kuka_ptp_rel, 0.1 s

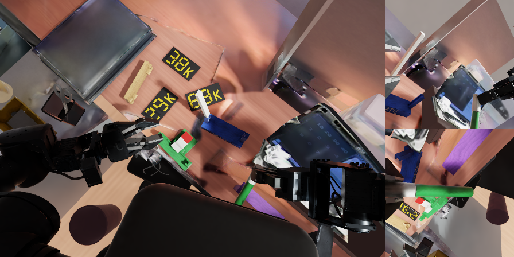R joints -77 -79 96 -144 40 -35 37, 224 -109 235, 5 54 -84, -33 80 50, 20. L joints 48 61 -6 -118 -11 -35 5, 249 155 192, 57 -82 -7, -67 -41 -63, 33. Camera 154 28 853, 19 6 -98, 31 -95 0

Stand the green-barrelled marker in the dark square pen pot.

R: PTP_REL {A1 3.61, A2 0.98, A3 0.17, A4 -0.65, A5 2.82, A6 7.69, A7 -3.20}
R: GRIP(0.0)
L: GRIP(33.7)
